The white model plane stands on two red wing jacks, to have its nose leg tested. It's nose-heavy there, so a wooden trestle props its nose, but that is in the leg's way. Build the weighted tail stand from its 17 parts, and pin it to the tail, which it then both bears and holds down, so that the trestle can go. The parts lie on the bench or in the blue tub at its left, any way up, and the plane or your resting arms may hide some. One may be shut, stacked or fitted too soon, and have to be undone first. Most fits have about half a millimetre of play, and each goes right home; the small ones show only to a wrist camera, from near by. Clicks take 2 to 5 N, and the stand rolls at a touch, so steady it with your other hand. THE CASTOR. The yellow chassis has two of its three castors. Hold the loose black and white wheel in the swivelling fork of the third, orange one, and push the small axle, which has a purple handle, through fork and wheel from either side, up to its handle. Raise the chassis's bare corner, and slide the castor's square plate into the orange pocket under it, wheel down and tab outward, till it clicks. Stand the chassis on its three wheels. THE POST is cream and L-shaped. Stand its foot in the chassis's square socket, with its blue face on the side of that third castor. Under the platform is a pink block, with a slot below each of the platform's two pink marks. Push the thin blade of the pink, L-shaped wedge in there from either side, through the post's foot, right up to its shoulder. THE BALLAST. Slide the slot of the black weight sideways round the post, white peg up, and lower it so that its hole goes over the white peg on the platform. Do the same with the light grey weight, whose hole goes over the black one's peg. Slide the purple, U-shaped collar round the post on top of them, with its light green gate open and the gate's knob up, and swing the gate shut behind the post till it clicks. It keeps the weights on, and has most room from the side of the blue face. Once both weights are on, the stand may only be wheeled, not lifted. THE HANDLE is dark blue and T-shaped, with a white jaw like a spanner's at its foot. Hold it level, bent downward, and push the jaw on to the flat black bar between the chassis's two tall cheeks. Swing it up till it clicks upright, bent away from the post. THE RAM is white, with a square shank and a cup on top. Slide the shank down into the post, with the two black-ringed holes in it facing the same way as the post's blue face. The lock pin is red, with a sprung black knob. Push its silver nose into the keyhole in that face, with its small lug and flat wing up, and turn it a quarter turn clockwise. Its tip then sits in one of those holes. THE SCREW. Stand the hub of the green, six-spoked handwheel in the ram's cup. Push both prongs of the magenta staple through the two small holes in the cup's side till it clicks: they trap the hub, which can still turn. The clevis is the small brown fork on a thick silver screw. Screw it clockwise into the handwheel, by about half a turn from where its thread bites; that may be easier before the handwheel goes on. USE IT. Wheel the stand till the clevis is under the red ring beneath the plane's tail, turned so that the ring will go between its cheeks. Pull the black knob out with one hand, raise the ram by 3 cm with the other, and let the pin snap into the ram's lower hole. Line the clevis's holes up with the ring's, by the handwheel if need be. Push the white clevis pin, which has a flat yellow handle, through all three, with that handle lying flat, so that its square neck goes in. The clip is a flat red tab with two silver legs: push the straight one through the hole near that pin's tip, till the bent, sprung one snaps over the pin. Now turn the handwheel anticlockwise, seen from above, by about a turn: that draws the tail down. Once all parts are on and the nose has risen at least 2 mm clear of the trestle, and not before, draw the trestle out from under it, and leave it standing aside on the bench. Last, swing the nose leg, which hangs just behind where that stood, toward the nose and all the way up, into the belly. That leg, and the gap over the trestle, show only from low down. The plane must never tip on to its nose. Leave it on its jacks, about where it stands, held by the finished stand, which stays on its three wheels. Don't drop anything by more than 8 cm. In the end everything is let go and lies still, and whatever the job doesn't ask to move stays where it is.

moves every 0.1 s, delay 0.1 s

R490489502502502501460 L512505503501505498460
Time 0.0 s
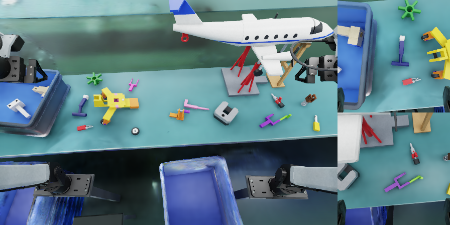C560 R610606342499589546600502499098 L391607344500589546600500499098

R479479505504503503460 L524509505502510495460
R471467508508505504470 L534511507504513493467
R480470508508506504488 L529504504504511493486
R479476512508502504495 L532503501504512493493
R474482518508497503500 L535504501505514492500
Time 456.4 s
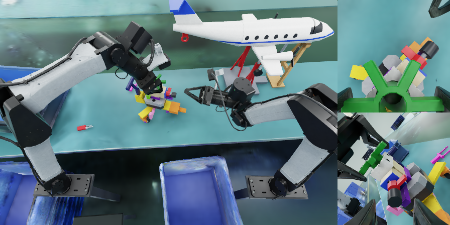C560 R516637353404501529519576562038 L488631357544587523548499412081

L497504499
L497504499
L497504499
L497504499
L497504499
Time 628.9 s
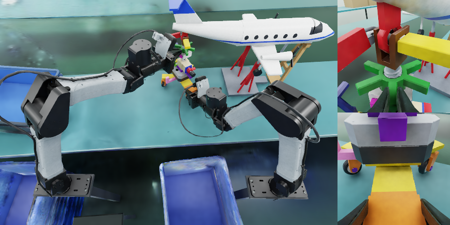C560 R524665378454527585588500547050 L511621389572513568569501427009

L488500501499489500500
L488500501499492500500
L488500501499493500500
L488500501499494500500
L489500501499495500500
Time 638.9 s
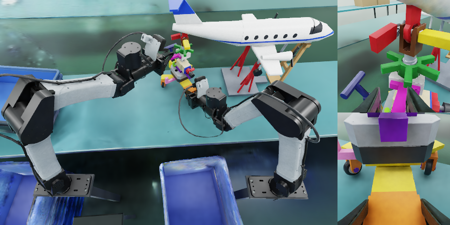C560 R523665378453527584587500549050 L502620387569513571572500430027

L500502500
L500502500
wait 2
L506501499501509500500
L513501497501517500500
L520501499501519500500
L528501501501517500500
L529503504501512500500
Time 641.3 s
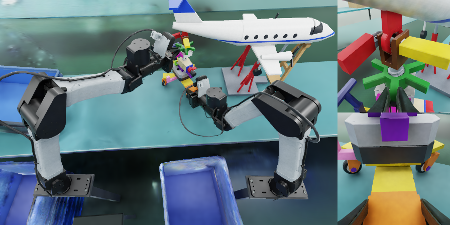C560 R525665379456527586589500546050 L510619390569512571571502430009

R495500497500497500490 L501504494499467499500
R495500497 L500504496499467498500
R496501497 L500505497498468499500
R496500497 L500506497498468499500
R496500498 L504506497499470498500
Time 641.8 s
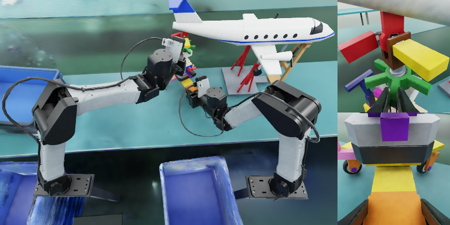C560 R525665379455527585588500547050 L512619388536513592593502463009

R497500498 L508505496500471497500
R497500498 L506505498500480497519
R497500498 L503505499500490497519
R498501498 L500504499500496497511
L497500499500496498500
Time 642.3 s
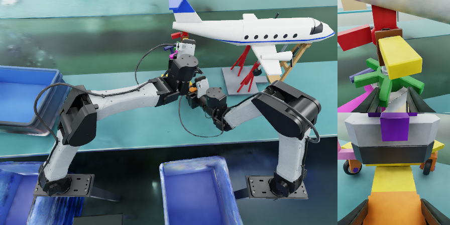C560 R523665378453527584587500549050 L515620387511513598599502488027

R502500501 L498500499500497498500
R502501501 L498500499500497498500
R502500501 L500499493501505498500
R502501501 L502498487501513498500
R502501501 L501500479500521500500
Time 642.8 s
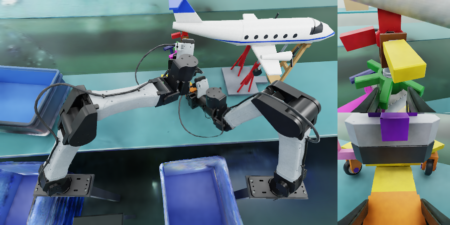C560 R523665378453527584587500549050 L515621386511512599599499489027

R502501501 L501489473501527500500
R502500501 L495484478501531500500
R502501501 L488483483502532501500
R502500501 L479484496502532501500
R502500501 L475486504502532501500
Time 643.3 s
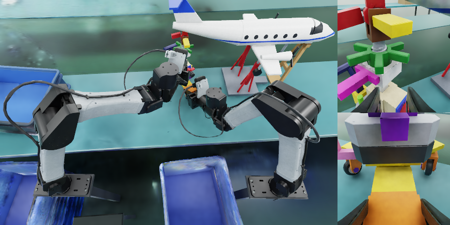C560 R523665378453527584587500549050 L513623380540514591592498460027

R502500501 L478487509503534501500
R502500501 L484488509503536501500
R502501501 L494488505504536501500
L494488507505532501500
L498488510505528500500
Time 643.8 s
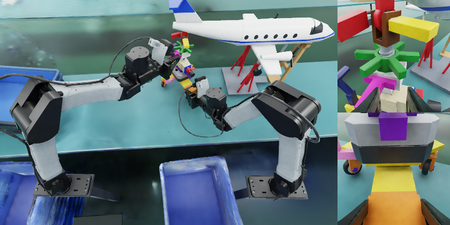C560 R524665378454527584588500548050 L508623384573515566567497426027

L502489513505525500500
L501493516505519501500
R498500499 L500496516505514501500
L506498503504511501488
R498500499 L506497500504506500488
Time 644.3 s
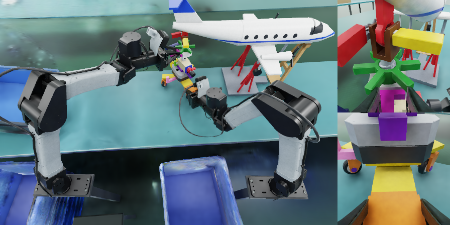C560 R524665378455527585588500547050 L509621389589513544545497411025

R496500498 L503496501504502500485
R497500499 L500498500503501501491
L500497500503501500495
L500497500503501500500
L500497500503501500500
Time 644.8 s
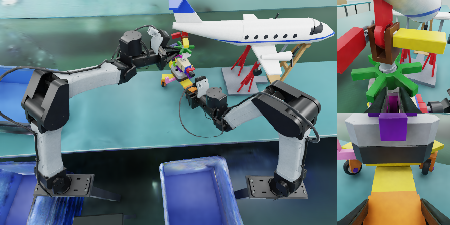C560 R524665378453527584587500548050 L510621390590513542543498410012

L498497501503493501490
L497497503503484501490
L497498502502476501490
L494498501501470500490
R497500499 L493497499500467500490
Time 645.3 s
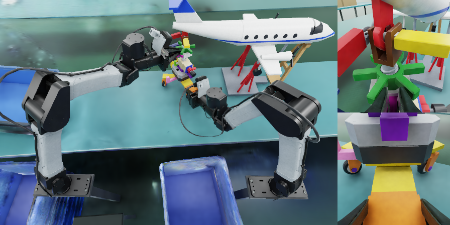C560 R524665378455527585588500547050 L511621390584513552553500415011

R497500499 L494498497499466499504
R497500499 L496497494498466498500
R497500499 L498497491498466497490
R498500499 L498498490498467497500
L495500494498468498507
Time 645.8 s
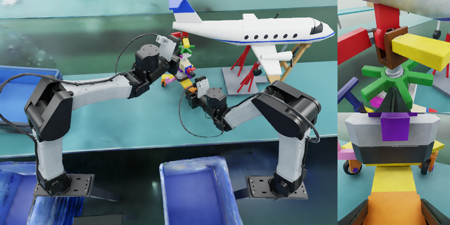C560 R524665378454527584588500548050 L511621389558512581581503442000

L496500497499477498507
R501500502 L500500500500500500506
L500500500500500500500
L502500498
L501500498
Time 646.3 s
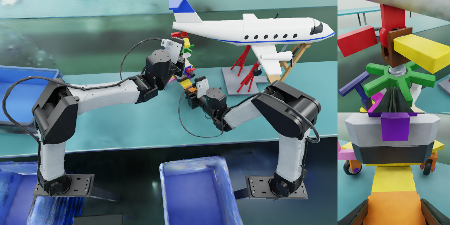C560 R523665378453527584587500548050 L511620388542512590590503458003

hold
L498498496499503498500
L495496493499505497500
L492496488498511497507
L492496481498517498507
L488489481499524497526
L484486483500528497523
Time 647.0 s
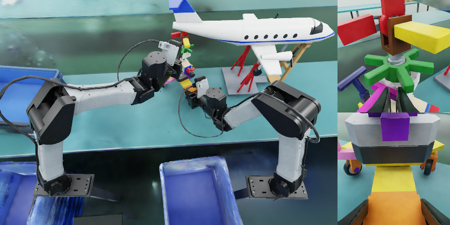C560 R523665378453527584587500549050 L510623386549514586587502450015

L481486496501531498511
L479488509502531499500
L489492509502532499500
L505492501502534499500
L518494493501535500500
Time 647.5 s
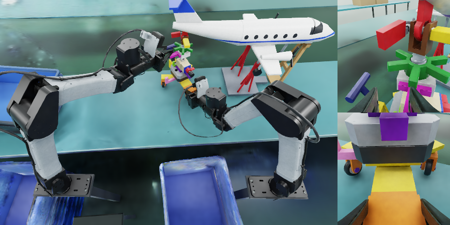C560 R523665378453527584587500549050 L501620393573512567568499427032

L522502488500535501500
L519503487501533501500
L516503489501532500500
R499500498 L514501491502525500500
R498500497 L514500491502520500500
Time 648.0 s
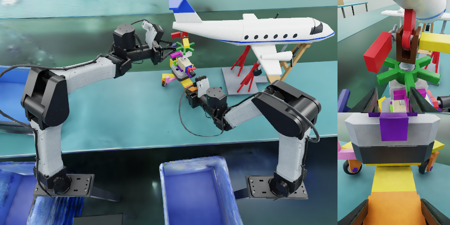C560 R524665379454527585588500548050 L505619395592513537537499407032

R498500497 L515500488502513500484
R497500497 L516500487502509500484
R497500497 L514500489501505500483
R497500497 L513500492501503500490
R497500497 L512500494
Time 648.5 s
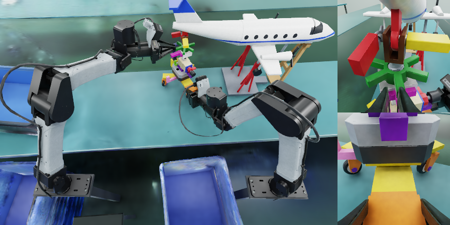C560 R525665379455527585588500547050 L506619393597512523523499403008

R497500497 L512500496
R497500497 L512500497
R497500497 L511500497
R497500497 L511499497502491500500
R497500497 L511499498502482500500
R497500497 L510500497501474500500
R497500497 L510500496499468501500
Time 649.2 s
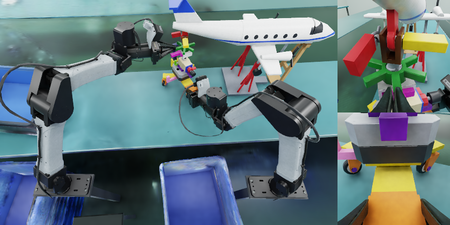C560 R525665379455527585589500546050 L506619393595511528528501404004

R497500497 L511501495498466500500
R497500497 L511501493498466499500
R496501497 L511501491498467499500
R495501496500497500490 L512501488498468498500
R495501496499496500490 L512501485499471498500
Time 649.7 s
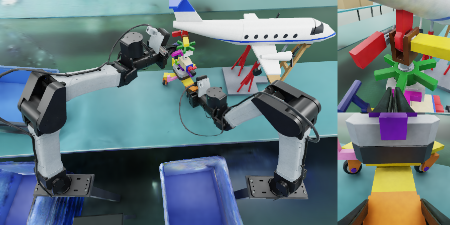C560 R525665379457527586589500545050 L507619394576513564564502424004

R494502495499496500490 L512501483499473497500
R494501495499496500490 L514501482498476497500
R494502495499496500490 L515501481498479496500
R496501497 L518502482498480497500
R498502498 L520503483498481497500
